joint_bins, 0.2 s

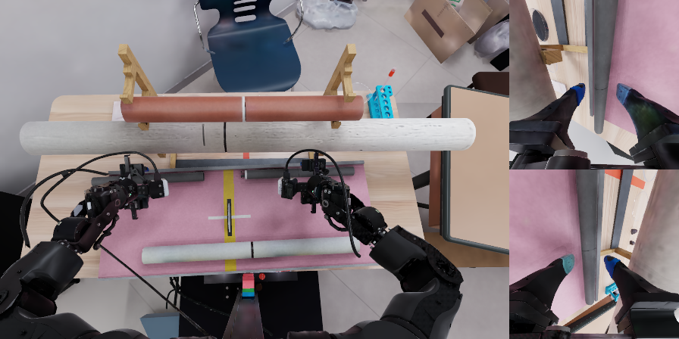R joints 37 46 -67 84 -3 26 -30, 348 -163 102, 53 15 -84, 85 0 53, 51. L joints -38 -60 67 72 4 -31 7, 341 279 102, 47 -12 -88, -88 -2 -47, 50. Camera 145 -3 833, 29 -3 -96, -3 -100 2

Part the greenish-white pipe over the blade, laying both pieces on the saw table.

122 143 132 154 143 134 117 189 138 111 125 163 110 126 147 189
